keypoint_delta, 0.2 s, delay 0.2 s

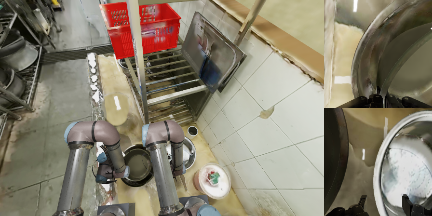R 86 1282 220, 28 95 13, 85 -31 41, 62. L -289 1295 137, 34 92 -19, 83 -20 51, 4. Camera 1432, 4 85 53, 100 -4 0

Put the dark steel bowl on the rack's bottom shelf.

R500500500496501498504499502 L493466500498501499505500503
